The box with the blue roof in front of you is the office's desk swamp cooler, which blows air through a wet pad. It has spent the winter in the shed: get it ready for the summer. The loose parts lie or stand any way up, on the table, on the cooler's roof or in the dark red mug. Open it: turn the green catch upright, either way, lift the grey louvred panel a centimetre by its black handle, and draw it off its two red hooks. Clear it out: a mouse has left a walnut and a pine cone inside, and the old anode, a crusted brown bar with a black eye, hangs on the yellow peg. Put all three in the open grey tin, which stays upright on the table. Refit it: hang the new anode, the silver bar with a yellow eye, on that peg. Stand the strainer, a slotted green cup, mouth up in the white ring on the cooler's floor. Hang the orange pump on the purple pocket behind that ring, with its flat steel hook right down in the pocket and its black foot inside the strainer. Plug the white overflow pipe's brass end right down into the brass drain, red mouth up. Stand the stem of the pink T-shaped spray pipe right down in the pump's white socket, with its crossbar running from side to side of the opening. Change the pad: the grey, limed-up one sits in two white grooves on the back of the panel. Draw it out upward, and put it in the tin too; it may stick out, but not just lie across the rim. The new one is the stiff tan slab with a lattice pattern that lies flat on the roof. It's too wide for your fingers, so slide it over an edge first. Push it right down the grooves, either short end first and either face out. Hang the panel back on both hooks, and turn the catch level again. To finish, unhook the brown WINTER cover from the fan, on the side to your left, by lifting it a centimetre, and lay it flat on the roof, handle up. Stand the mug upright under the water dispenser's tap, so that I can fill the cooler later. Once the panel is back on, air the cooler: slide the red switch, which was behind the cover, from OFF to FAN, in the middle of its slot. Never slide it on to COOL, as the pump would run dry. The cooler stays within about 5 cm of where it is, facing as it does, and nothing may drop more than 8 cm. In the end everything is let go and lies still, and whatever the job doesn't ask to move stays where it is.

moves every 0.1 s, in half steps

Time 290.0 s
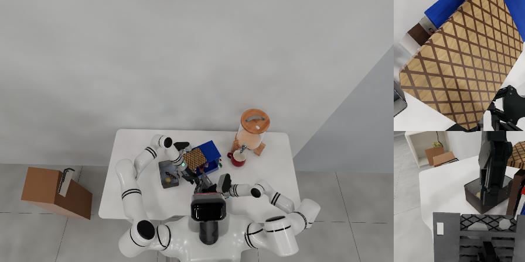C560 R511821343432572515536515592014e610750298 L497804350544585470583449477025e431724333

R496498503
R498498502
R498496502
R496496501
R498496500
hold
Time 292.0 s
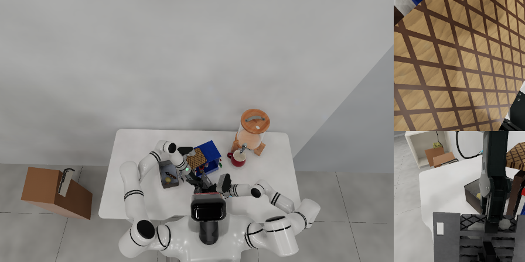C560 R510821343432571516536515592014e610750298 L502813347545584470582448476025e433729333

L497506496
L497504496
L498504498
L496504499
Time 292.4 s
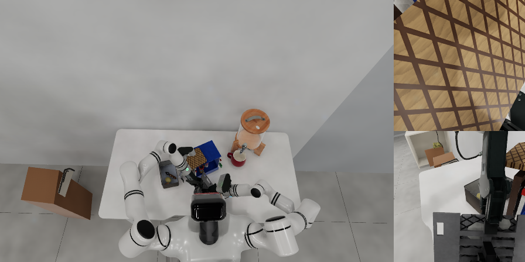C560 R510821343432571516536515592014e610750298 L502813347545584470582448476025e433729333

L496504499
hold
hold
L500502498498500500475
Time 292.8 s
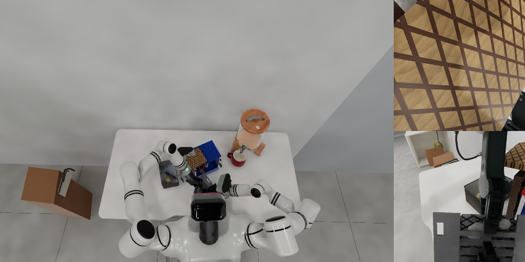C560 R510821343432571516536515592014e610750298 L502813347545584470582448476020e433729333

L500500498498500500475
L500498500500500500486
L502498500500500500491
L502500500500500500491
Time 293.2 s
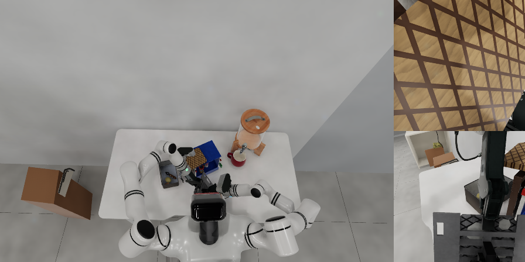C560 R510821343432571516536515592014e610750298 L502813347545584470582448476010e433729333

L500500500500500500491
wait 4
R501502494 L496484499
R504502485 L489470496
R507502481 L482450499
R509504480 L478440501
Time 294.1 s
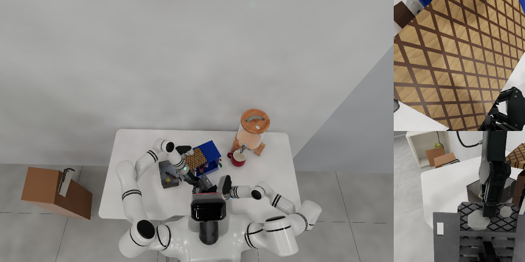C560 R511821340431571516536514592014e611750296 L499807347544585470582449476010e430725333

R509504480 L475434506
R509504478 L475432506
R507504481 L475436506
R505504483 L479446505
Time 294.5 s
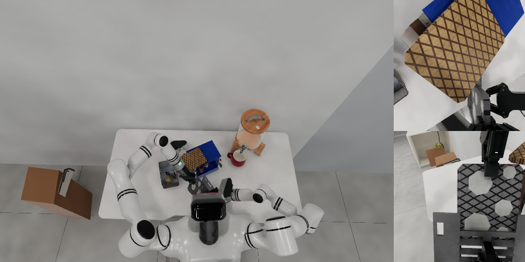C560 R512821337431571516536514592014e612750293 L494795347544584470582448476010e425719332

R506502485 L483456505
R504502489 L490474504
R501502494 L493480505
L491480507
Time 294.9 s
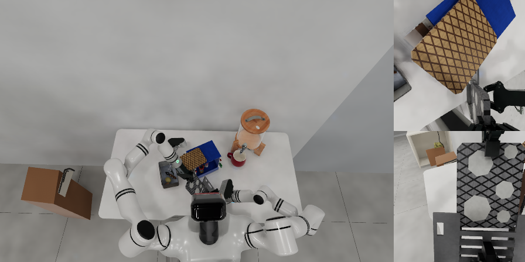C560 R512821336432571516536514592014e613750292 L491789348544584470582448476010e424715332

L491480509
L493482507
L493484505
L493484507
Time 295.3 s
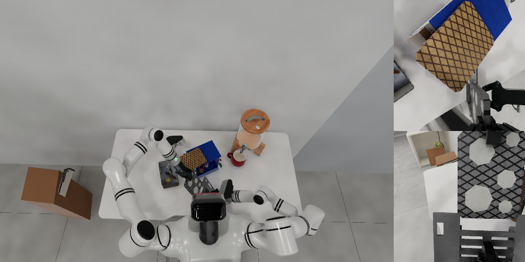C560 R512821336432571516536514592014e613750292 L490786349544584470582448476010e423713332

L493484507
L495486507
L497492505
L498496502
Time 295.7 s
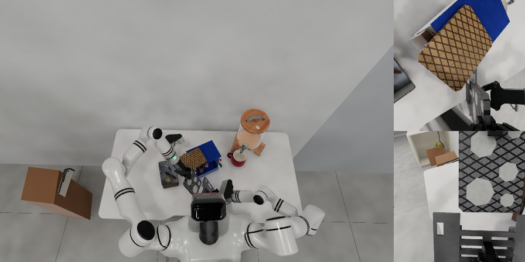C560 R512821335432571516536515592014e613750292 L489784350545584470582448476010e422713331

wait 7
L472508504504490499491
L447516508506478497491
L427526514506470497491
L426526518508468497491
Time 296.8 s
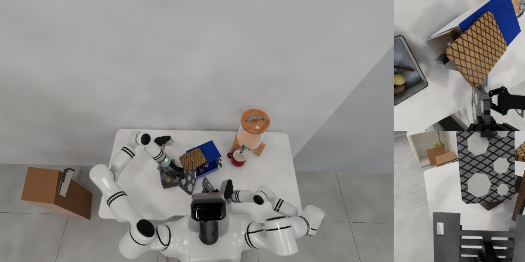C560 R512821335432571516536515592014e613750292 L479787352550584480584447486010e412714324

L437522514506474497491
L438522518505474495491
L437524524505470495491
L443522521503474495491
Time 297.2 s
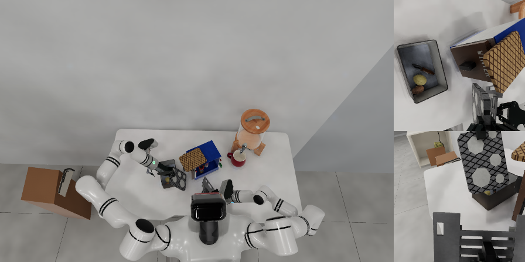C560 R512821335432571516536515592014e613750292 L467791356555583493583445499010e402715314

L447520525505476493491
L445522533507472491491
L446522529503474493491
L452522532503474493491
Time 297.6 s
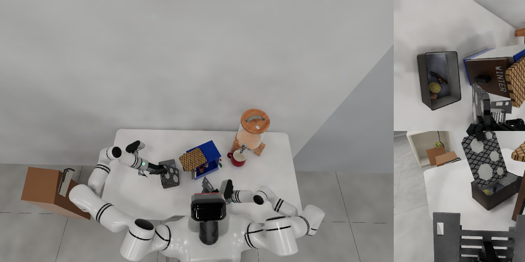C560 R512821335432571516536515592014e613750292 L457795362560580506579440511010e398719307

L452520544505472491491
L455522537503476491491
L465532534503480491491e506540489
L469544535502480489491
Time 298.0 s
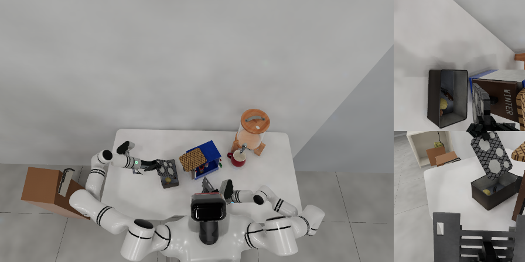C560 R512821335432571516536515592014e613750292 L448800370562576519573435521010e398724304

L472548525501482492491
L489556508499490496491
L501558504
L504558497
